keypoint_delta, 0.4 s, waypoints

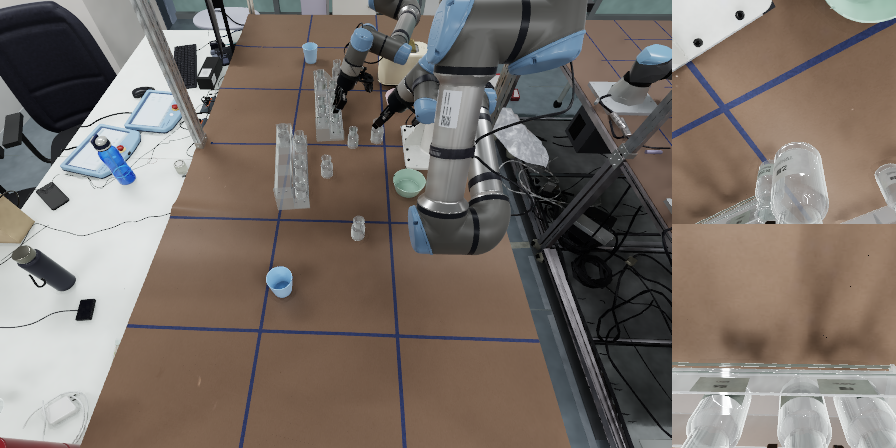R -12 906 1241, -34 94 -2, 6 0 -100, 43. L 145 806 1020, -42 87 27, -54 0 -84, 39. Camera 1000, -1 82 58, 100 1 0

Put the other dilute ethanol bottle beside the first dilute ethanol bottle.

R501431525500501505500500496 L402510516512499507462499446
